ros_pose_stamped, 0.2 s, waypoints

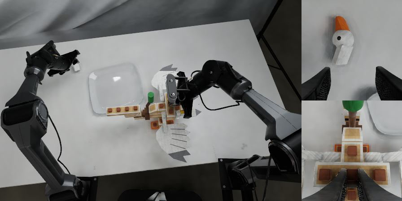R 255 -84 175, 2 52 -85, 100 -3 0, 13. L 538 332 84, 48 -13 -87, 37 -87 33, 52. Camera -20 -13 840, 40 1 -92, -11 -99 -6
right_pose: {position: {x: 0.2547, y: -0.0835, z: 0.1750}, orientation: {x: -0.691, y: -0.670, z: -0.196, w: 0.188}}
right_gripper: {position: 0.0128}
left_pose: {position: {x: 0.5384, y: 0.3318, z: 0.0843}, orientation: {x: 0.940, y: 0.224, z: 0.226, w: 0.121}}
left_gripper: {position: 0.0515}

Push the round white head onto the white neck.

right_pose: {position: {x: 0.2554, y: -0.0833, z: 0.1777}, orientation: {x: -0.690, y: -0.669, z: -0.201, w: 0.187}}
right_gripper: {position: 0.0000}
left_pose: {position: {x: 0.5490, y: 0.3441, z: 0.0852}, orientation: {x: 0.933, y: 0.241, z: 0.242, w: 0.115}}
left_gripper: {position: 0.0518}
